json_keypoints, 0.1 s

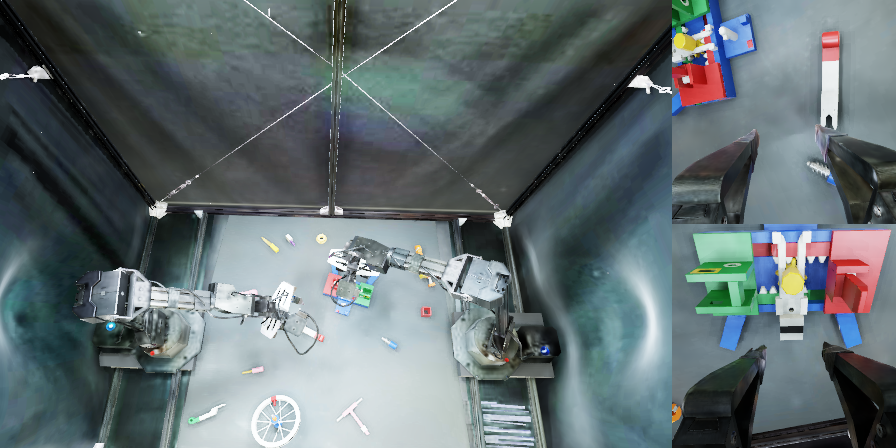R 202 -73 76, 1 -1 -100, 27 96 0, 41. L 71 92 83, 12 -52 -85, -86 38 -35, 45. Camera -202 5 1269, 43 -2 -90, 2 -100 3
{"right": {"points": [200.3, -71.9, 196.0, 193.4, -102.1, 76.2, 209.7, -43.5, 75.9]}, "left": {"points": [56.9, 154.4, 184.5, 43.4, 104.2, 71.6, 98.8, 79.9, 94.3]}}

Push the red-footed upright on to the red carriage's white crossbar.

{"right": {"points": [200.3, -71.8, 196.0, 193.2, -102.8, 76.2, 209.9, -42.9, 75.8]}, "left": {"points": [48.5, 140.2, 185.7, 25.0, 103.5, 69.2, 82.5, 76.3, 84.5]}}
